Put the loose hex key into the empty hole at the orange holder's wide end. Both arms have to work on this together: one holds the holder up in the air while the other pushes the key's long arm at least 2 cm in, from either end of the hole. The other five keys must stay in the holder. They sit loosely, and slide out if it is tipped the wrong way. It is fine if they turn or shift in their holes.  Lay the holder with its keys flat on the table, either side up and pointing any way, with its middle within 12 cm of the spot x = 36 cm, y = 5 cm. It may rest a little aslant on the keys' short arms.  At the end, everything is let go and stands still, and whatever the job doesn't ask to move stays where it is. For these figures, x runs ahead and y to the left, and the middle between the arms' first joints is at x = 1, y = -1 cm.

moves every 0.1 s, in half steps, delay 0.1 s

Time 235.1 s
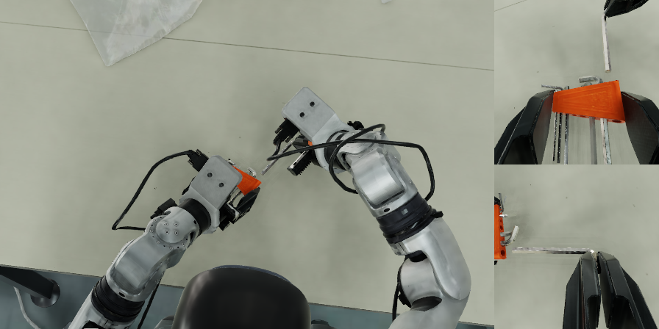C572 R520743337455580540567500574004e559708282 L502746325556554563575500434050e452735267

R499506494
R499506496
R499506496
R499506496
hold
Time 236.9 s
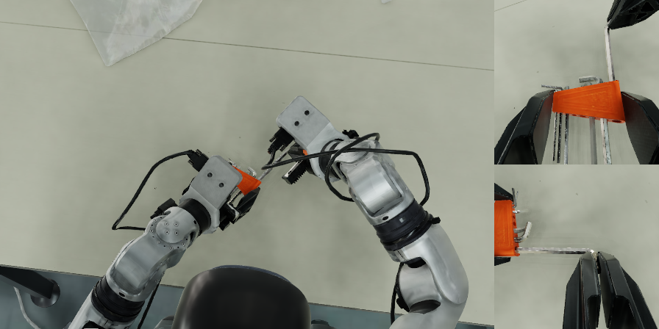C572 R518744334455580539567501574004e558710281 L502746325556554563575500434050e452735267

hold
hold
R493500493
R485502486
R482502479
R484500480
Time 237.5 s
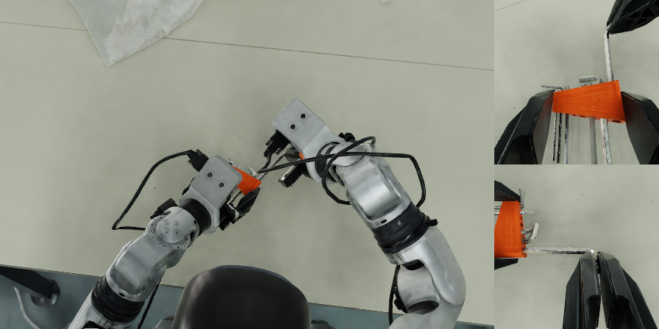C572 R517744332455580539567501574004e558711280 L502746325556554563575500434050e452735267

R487498482
R492500489
R492500491
R492502489
R489502486
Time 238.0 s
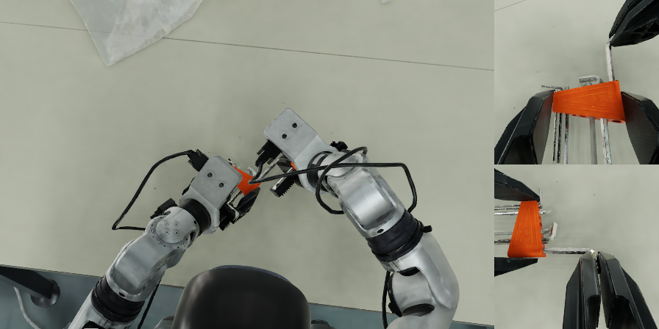C572 R514744329455580540567501574004e557713280 L502746325556554563575500434050e452735267

R489502486
R492502489e504498499
R497502494e508494499
R497502496
hold
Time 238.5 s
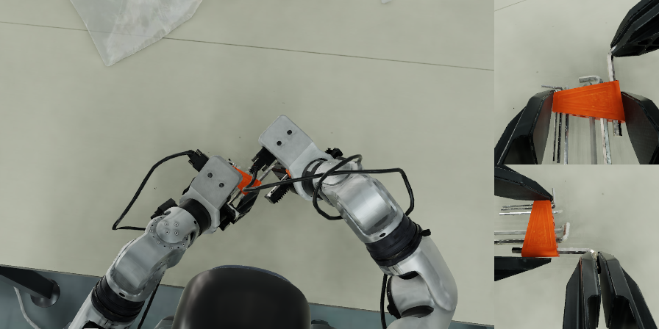C572 R512744327454580539567502574004e556714279 L502746325556554563575500433050e452735267

hold
hold
hold
hold
hold
